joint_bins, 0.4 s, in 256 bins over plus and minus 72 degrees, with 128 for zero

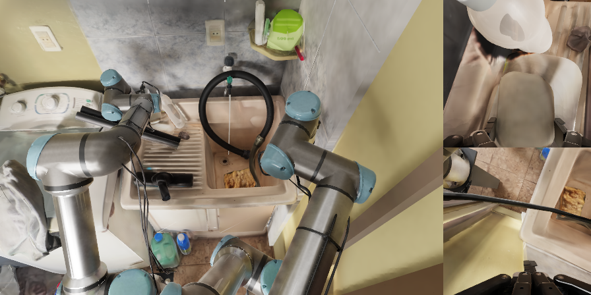R joints 57 -122 115 -92 -98 36, 308 -294 338, 7 -20 -98, 94 34 -1, 0. L joints 90 -48 75 -126 -103 -104, 777 285 70, 16 -23 -96, -97 -24 -10, 70. Camera -111 -31 1067, 57 -3 -82, -5 -100 0

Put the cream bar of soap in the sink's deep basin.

128 128 128 128 128 128 0 128 128 128 129 128 128 86
